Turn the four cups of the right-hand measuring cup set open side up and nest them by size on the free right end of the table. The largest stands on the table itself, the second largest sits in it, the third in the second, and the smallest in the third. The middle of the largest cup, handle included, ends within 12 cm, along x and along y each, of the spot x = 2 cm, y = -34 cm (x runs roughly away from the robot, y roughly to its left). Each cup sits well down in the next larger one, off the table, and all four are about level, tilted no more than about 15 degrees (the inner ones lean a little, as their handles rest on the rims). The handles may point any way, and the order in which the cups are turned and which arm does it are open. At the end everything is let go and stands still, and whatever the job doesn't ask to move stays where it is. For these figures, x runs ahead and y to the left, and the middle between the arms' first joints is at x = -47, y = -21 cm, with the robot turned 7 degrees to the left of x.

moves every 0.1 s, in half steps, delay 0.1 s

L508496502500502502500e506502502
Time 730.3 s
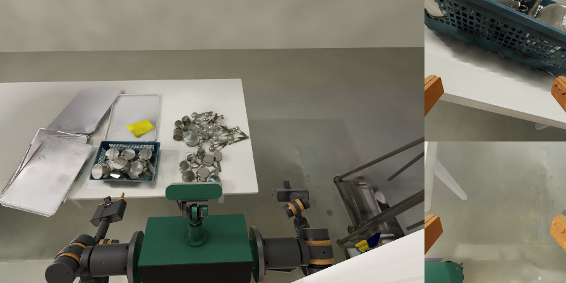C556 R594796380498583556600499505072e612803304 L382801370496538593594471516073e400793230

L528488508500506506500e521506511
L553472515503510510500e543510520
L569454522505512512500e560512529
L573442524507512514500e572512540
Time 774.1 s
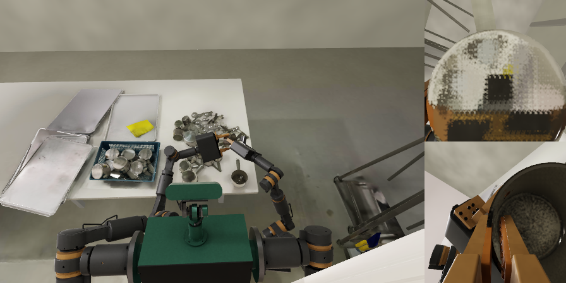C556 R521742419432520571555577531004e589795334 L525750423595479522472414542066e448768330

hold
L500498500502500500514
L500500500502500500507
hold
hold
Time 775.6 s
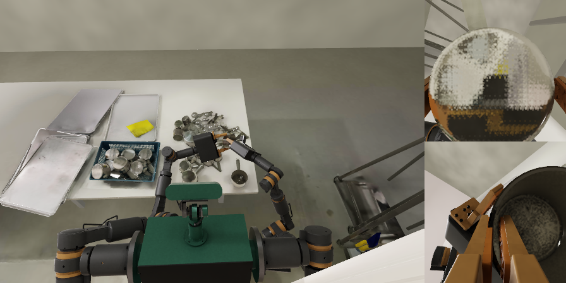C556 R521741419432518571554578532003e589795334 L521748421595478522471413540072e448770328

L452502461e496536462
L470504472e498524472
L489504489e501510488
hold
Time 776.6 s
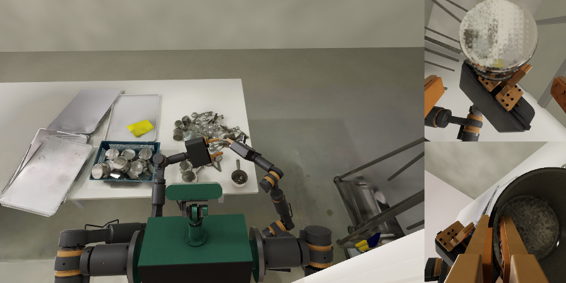C556 R521741419432518571554578532003e589795334 L514749414596481521474412540072e447776322

L550554469514516539500e489498517
L552572463517520549500e485496525
L546590463523520559500e482496527
L530604468526520568500e482494529
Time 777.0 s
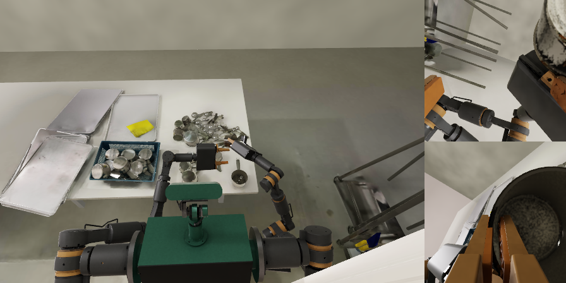C556 R522743420433520571555578531003e589795334 L525764406599512509509405531072e445775326

L507612478528518572500e482492531
L482610491532516576500e482492531
L459604508536512578500e482490533
L443586525540510574500e482490531
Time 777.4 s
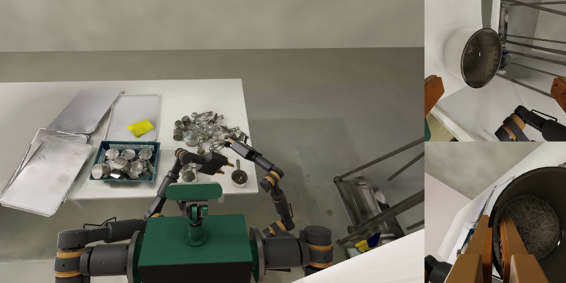C556 R522743420433520571555578531003e589795334 L524789403577563506563423506072e441774333

L430566536540508572500e484488529
L423542546538502568500e486486527
L425520550539500560500e487488523
L433502546535500550500e489490519
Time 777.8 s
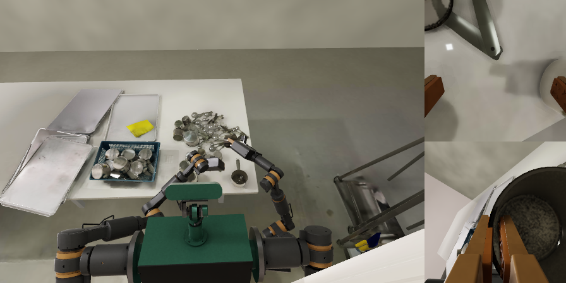C556 R522743420433520571555578531003e589795334 L508802411534590528594468486072e438771338

L444492539530500540500e491492516
L460488530522500529500e493494512
L479492517513500517500e498494508
L494496506504500506500e498498502
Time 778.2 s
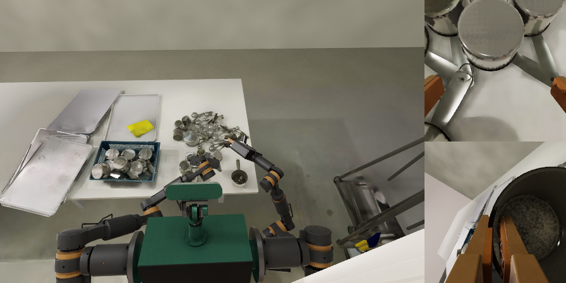C556 R522743420433520571555578531003e589795334 L498800419510588546599498483072e436770341

hold
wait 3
R500506498500500498498e500502498
R498524492499500488498e496502496
R497546484495498476498e494500498
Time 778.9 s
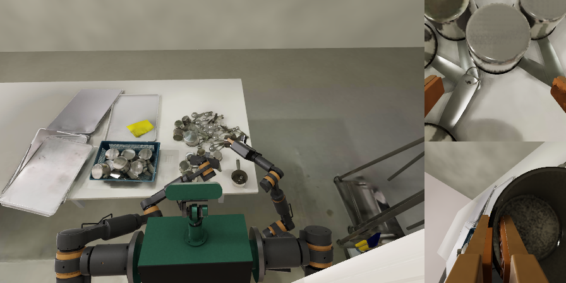C556 R522743419433521571557577531003e589795334 L497800419508588547599500483072e436769342

R497560476494496468498e492500498
R504574468494496462498e490502495
R510582461493494456498e488502493
R519584453489492451498e486500497
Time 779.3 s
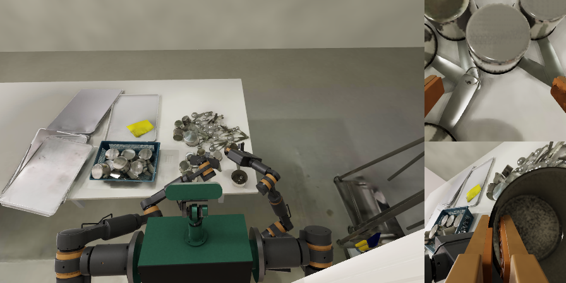C556 R523758413440542568575560529003e587796333 L497800419508588547599500483072e436769342

R527580447489492449498e484500497
R533574446489492451498e486502493
R537566444489490453498e486502493
R541558444488490457498e488502493
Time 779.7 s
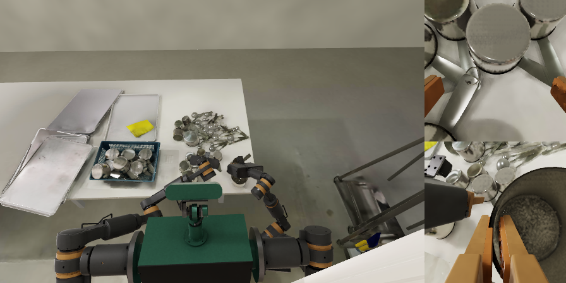C556 R530776402458569559591530530003e584796332 L497800419508588547599500483072e436769342

R541546448490492463498e490502493
R537534456492494469498e490500495
R526522467491494477498e492500500
R515512481495496488498e494498502
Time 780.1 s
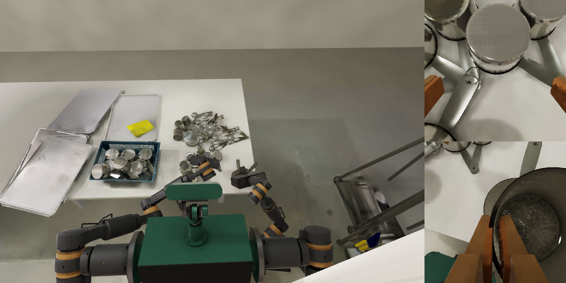C556 R538786391475582551594507534003e582796331 L497800419508588547599500483072e436769342

R504504494e498500498
hold
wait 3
R493502510 L502504506
R485504517 L503508510
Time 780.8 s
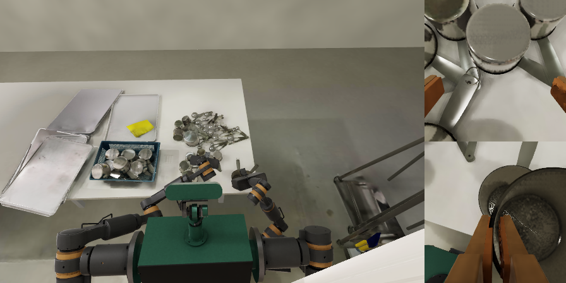C556 R539787390477584550593505535003e581796331 L497801419507588547599501483072e436769342

R483506519 L505506510
R491504512e515494515 L504504506
R491506512e519494515 L504506508e511502491
R489508519 L503510512e513500491
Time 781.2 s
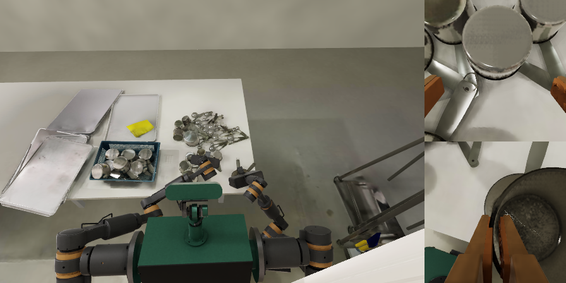C556 R536788393477584550593505535003e582795333 L497802422507588547599501483072e437768343

R485510519 L505512510
R491506510 L502506506
R496506504 L501508510
R496512506 L503516518
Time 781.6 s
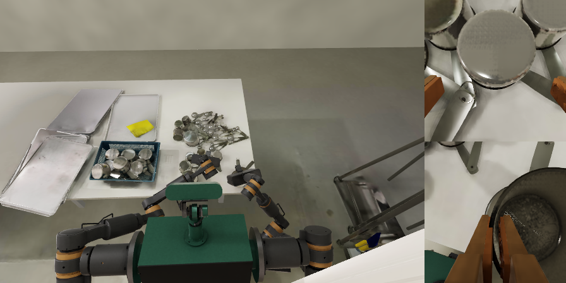C556 R534790396477584550593504535003e583795334 L498804423507588547599501484072e438767342

R496514506 L503518518
R498520502 L501512514
R500526500 L501508510
R500528500e525508489 L502506508
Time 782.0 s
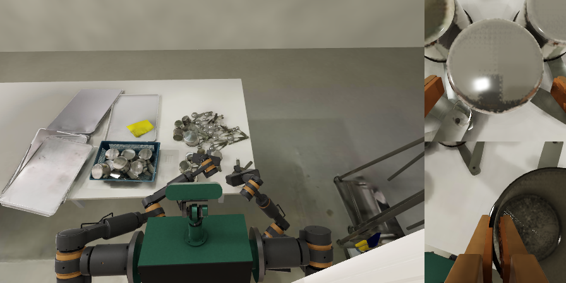C556 R533793397477583550593505536003e584796332 L499807427507588547599501483072e438765343

R500528498e527506491 L502506508
R504528500 L502508508e506500494
R502524500 L500506506e508502492
R500512498500500500514 L502502500500500498492
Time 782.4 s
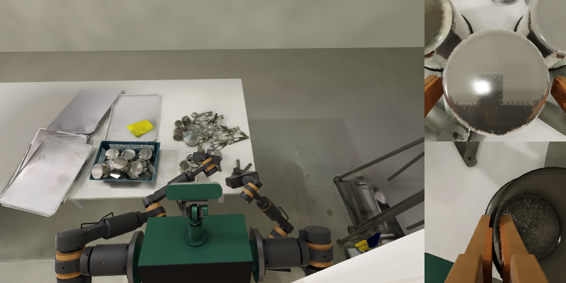C556 R533798397477583550593505536003e588797329 L499808429507588547599501484072e439764343

R500502498500500500514 L500500500500500500492
R500500500500500500508 L500502500500500500484
L500500500500500500484
L500500500500500500484
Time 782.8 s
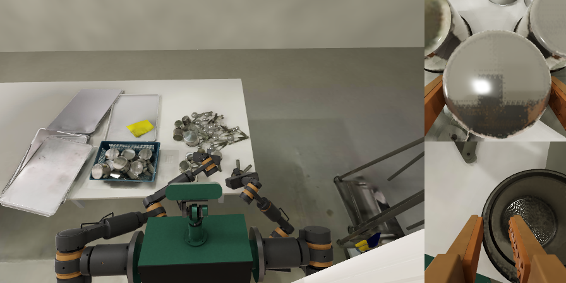C556 R533799397477583550593505536016e589798328 L499808429507588547599501484060e440764343

L500500500500500500492
L500500500500500500492
R500492500500500500507 L503494490500500500492
R500486500500500500507 L503488480
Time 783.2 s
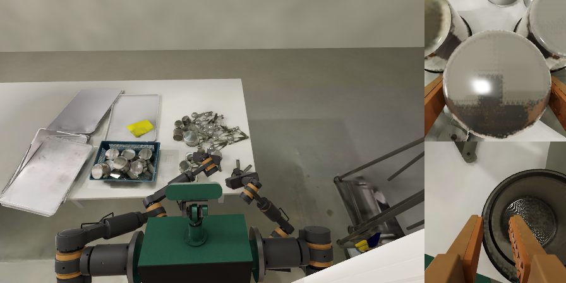C556 R533799397477584550593505535019e589797329 L499808429507588547599500484059e440764343

R500484502 L505486478
R500484502 L507486478
R500482500 L505480486
R498482500 L500476494
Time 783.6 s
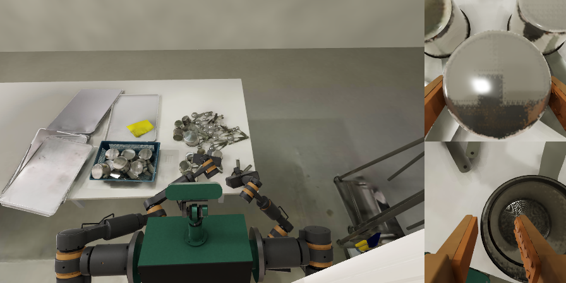C556 R533797397478584550593504536023e588796331 L500805425507588547599500484059e440766341

R498482500 L500472498
R500480500 L502472498
R500480502 L502472498
R500482502 L500470498
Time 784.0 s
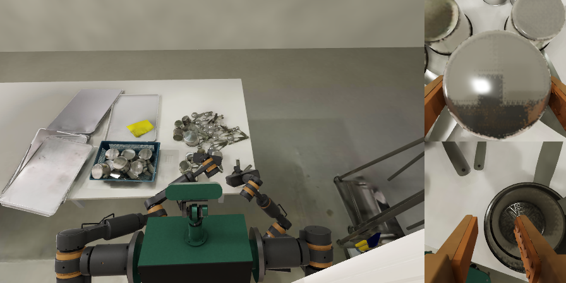C556 R533793397478584550593504536023e586795333 L500800423507588547599500484059e441765341

R500482500 L500470500
R500482500 L502474500
R498490500 L502486500
hold
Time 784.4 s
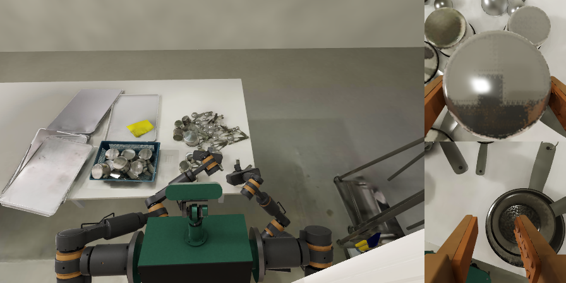C556 R533789397477584550593504536023e584793336 L500794423507588547599500484059e442763342

hold
hold
L510502499498502492490e496506498
L542504494494502472490e492514496
L575500492487502445490e488522491
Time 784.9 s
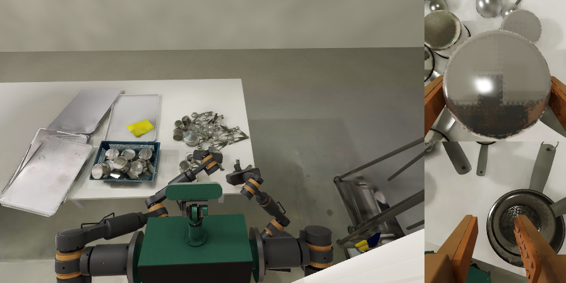C556 R533789397477584550593504536023e584793336 L504793423514588546598494483059e442763342

L593478491484500425490e483532487
L592446497483496413490e479538483
L572414508483490409490e479538481
L541392520483486409490e479536481
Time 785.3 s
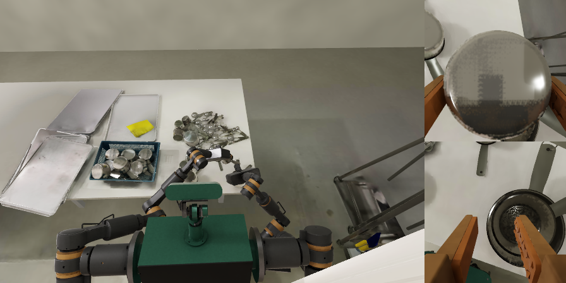C556 R533789397477584550593504536023e584793336 L524784422563569537577437487059e438770339

L510388529487484419490e481532481
L488408529489484439490e485526485
L485446517494492466490e491514489
L492482506499496488490e496506496
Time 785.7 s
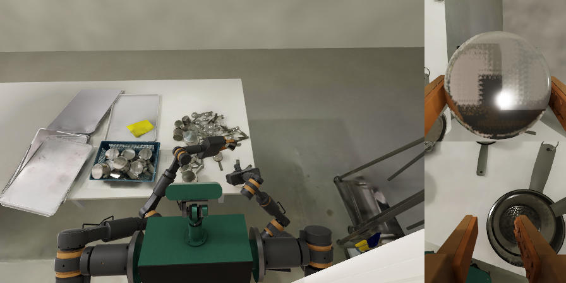C556 R533789397477584550593504536023e584793336 L526762427586531540534406500059e435776336

hold
hold
hold
hold
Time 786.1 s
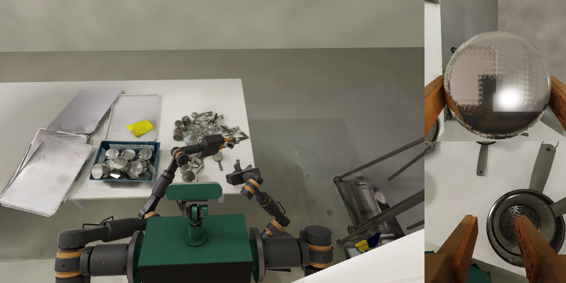C556 R533789397477584550593504536023e584793336 L525761428587528541531405501059e434777335

R500500504498502502500e500498502
R499502514493510514500e500498504
R499502526484518527500e502500502
R498502534478524539500e502498506
R496496544473532551500e504500504
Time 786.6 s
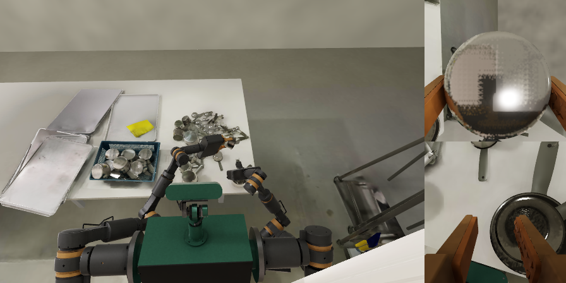C556 R532789400469584545594521525023e584793337 L525761428587528541530405501059e434777335

R497490550467536560500e504500506
R497480554462538568500e502500506
R501470556456542574500e500500506
R507458560453542579500e500500506
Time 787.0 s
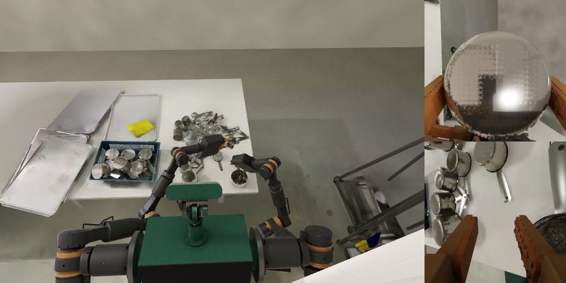C556 R531786411441573536574566487023e585793338 L525761428587528541530405501059e434777335

R517446561455538582500e498502504
R527440560455534582500e496502504
R535438558458530578500e496502504
R541442550464524570500e494500502
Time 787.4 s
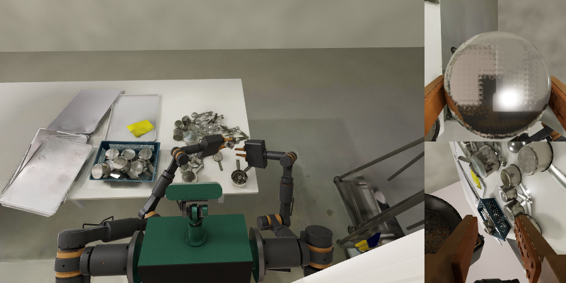C556 R535773425415539536514583446023e584793339 L525761428587528541530405501059e434777335

R542450542471520558500e494502502
R534462532478514543500e496500502
R521478517489506525500e498500502
R508494506498502508500e500500500
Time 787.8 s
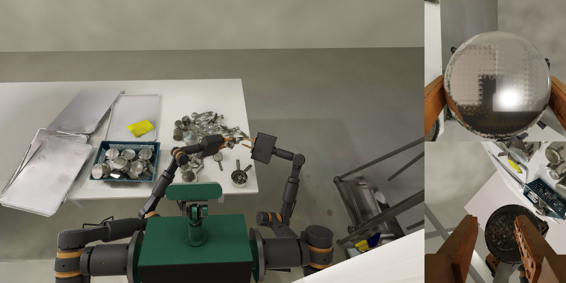C556 R543763433410511543476568431023e583793339 L525761428587528541530405501059e434777335

hold
hold
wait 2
R470490502e486496503
R414468503500496500500e461488508
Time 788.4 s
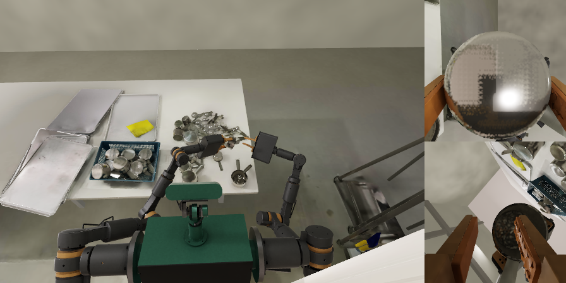C556 R542763433410510543473567430023e582793339 L525761428587528541530405501059e434777335

R404464501e457486510
R454482497e480492505
R490496497
hold
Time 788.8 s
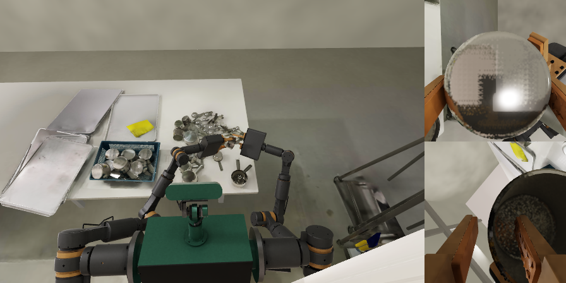C556 R528757433409509541475567430023e576791340 L525761428587528541530405501059e434777335

hold
hold
R500500500500500498492
R500500500500500498492
R500500500500500500487
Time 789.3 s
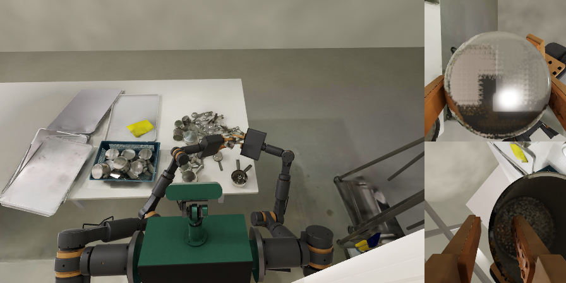C556 R528757434409510541475567430018e576791340 L525761428587528541530405501059e434777335

R500500500500500500489
R500500500500500500493
hold
hold
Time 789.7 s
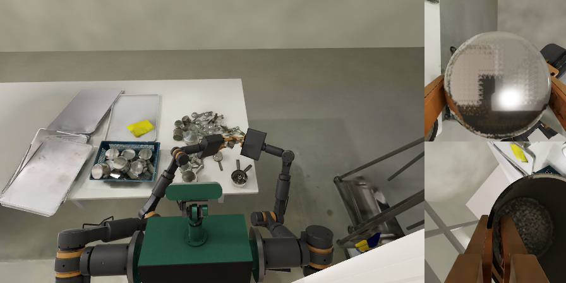C556 R528757434409510541475567430003e576791340 L525761428587528541530404502059e434777335

hold
hold
L500500500500502500514
L500500500500502500514
L500500502498498500507
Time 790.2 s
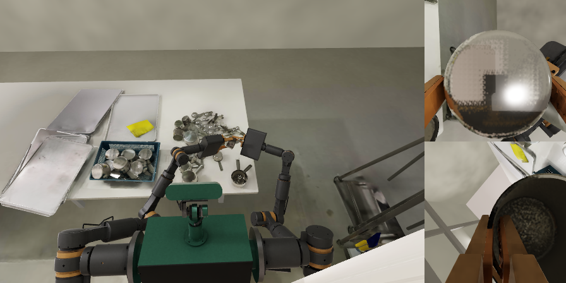C556 R528757434409509541475567430003e576791340 L525761428587527541530405500068e434777335

hold
hold
hold
hold
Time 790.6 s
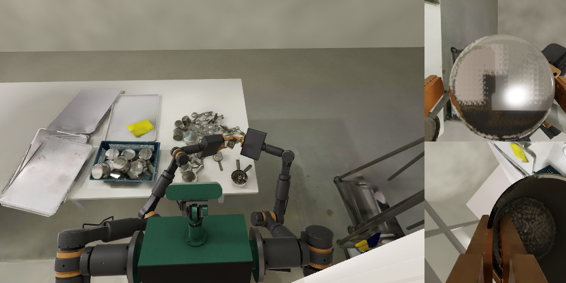C556 R528757434409509541475567430003e576791340 L525761428587528541530405501072e434777335

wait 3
L493496484502502500500e505508488
L475488446e516526457
L456484427e526536433
L459490444e523526445
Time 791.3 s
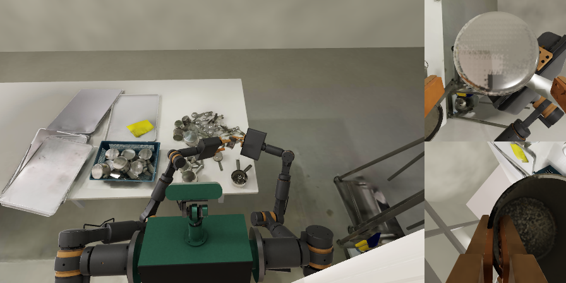C556 R528757434409509541475567430003e576791340 L520759421587528541531405500072e436780330

L481496477e509512474
L496502496
L500500498
hold
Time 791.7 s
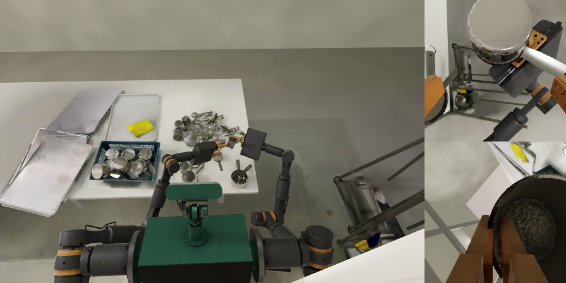C556 R528757434409509541475567430003e576791340 L517758416587528541530405501072e438782325

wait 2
L506514500502500508500e502498502
L518550503507502526500e497494512
L526590505515506551500e493490524
L519618511526510572500e492484532
L499626520533512584500e490480535
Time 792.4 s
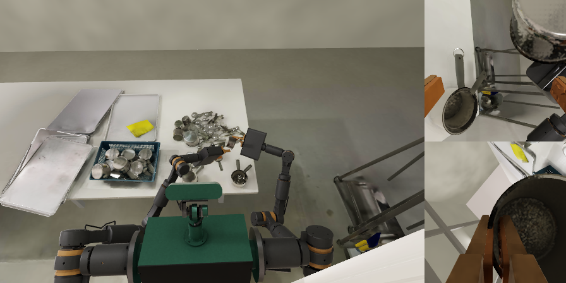C556 R528757434409509541475567430002e576791340 L521773417577548542556418492072e438781327

L474618531537510588500e490478537
L456594542539508586500e490478535
L445566545536508578500e490478531
L450538539531506560500e493484524
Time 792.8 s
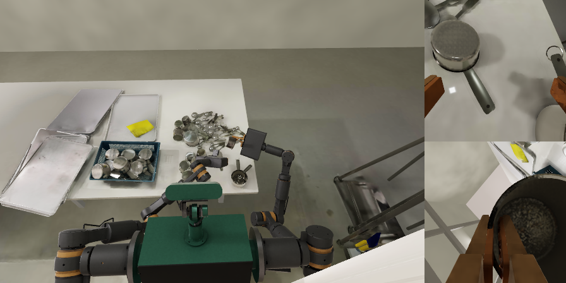C556 R528757434409509541475567430002e576791340 L514797424538574555592474471072e436777334

L468514526520504535500e495492514
L487506509505502512500e498496506
hold
hold
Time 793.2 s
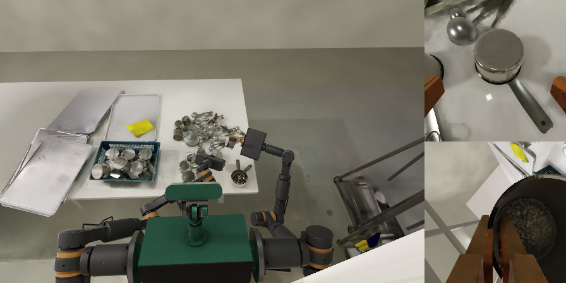C556 R528757434409509541475567430002e577791341 L508801428523574563594499467072e435775337

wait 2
R500502496504498494499e504500500
R499506486515496481499e512500503
R497512474528492466499e522502501
R498520460541486450499e534502502
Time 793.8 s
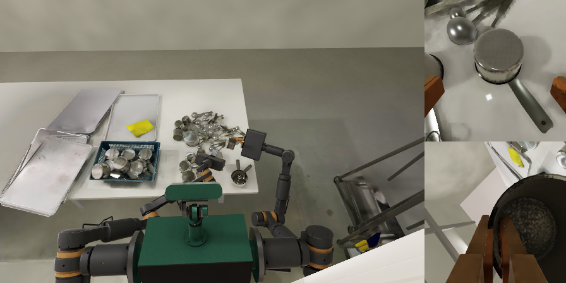C556 R528758432410515540484575436002e579791341 L508801428523574563594499467072e435775337

R503528450550480439499e542502502
R505538440554474431499e548500501
R510548434558468425499e552500499
R516554429559462421499e554498499
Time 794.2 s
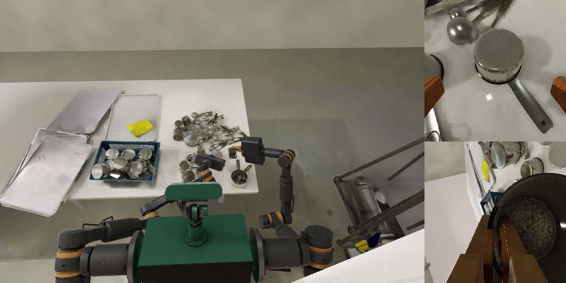C556 R529765420418544537535589472002e588791341 L508801428523574563594499467072e435775337

R524556427555458421499e554496499
R528556427550454423499e550494499
R532554430544454426499e548494497
R534550434538454434499e544494495
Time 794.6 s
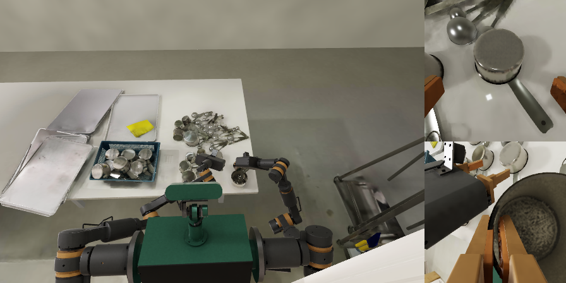C556 R534778404442572538581553525002e599791341 L508801428523574563594499467072e435775337

R533544442529458444499e538496494
R531534450523464455499e530496494
R522524463516472467499e522498495
R513514479507486482499e512498499
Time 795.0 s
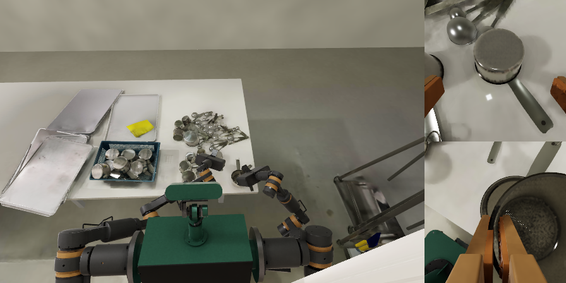C556 R541787392461583540581510557002e606790340 L508801428523574563594499467072e435775337

R504504492502496494499e504498500
hold
hold
hold
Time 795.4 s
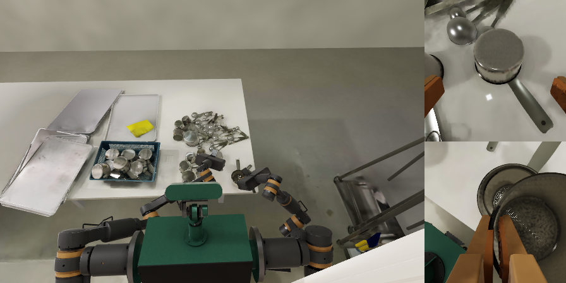C556 R542788390464584540580505560002e607790339 L508801428523574563594499467072e435775337

hold
R492504508 L506506506500500500492
R481506515 L509510513500500500492
R479508515 L509510515
R485506509 L507506510e517494491
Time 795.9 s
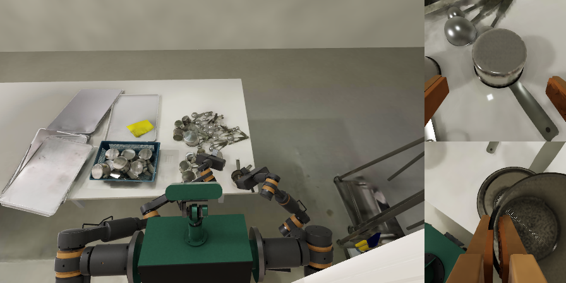C556 R540789392465585540580505560002e607790340 L509803430522574563594500466065e436774338

R485508509 L506508508e519496489
R481510513e504494508 L507510510
R481512513e504494508 L507512512
R487510511 L505508510
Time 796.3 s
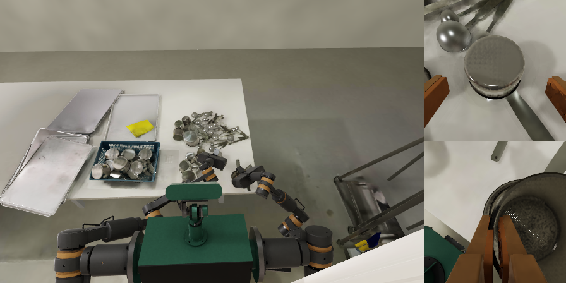C556 R536791394464584540579505561002e606789341 L511805432523574563594500466065e438772338

R492510506 L505510512
R494512504 L507516516
R494516504 L505518518
R498520502 L503514516
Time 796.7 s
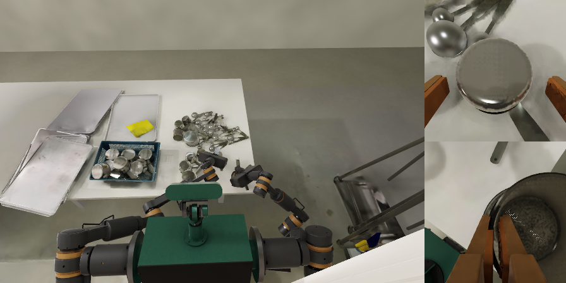C556 R534793396465584541580504560002e606789341 L512808436522574563594500466065e439770339

R500526500 L503510512
R500528500 L503510510
R500524498e523500491 L503508510
R500512498500500500515e518496499 L502504504500500500492
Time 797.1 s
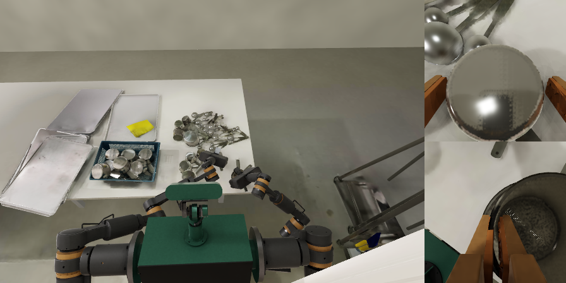C556 R533798396464584540579505560002e607791338 L513810438522574563594500466065e440767341

R504504500500500500515 L500500500500500500492
R500500500500500500508 L500500500500500500484
L500500500500500500484
L500500500500500500484
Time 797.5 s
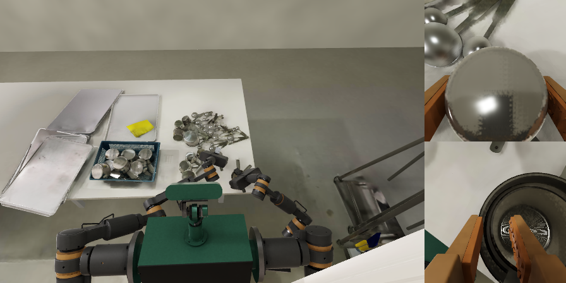C556 R534800396465584540580504561017e609790338 L513811439522574563594501466053e440767341

L500500500500500500492
L500500500500500500492
R500488500500500500507 L500490500500500500492
R500476500500498500507 L500480500
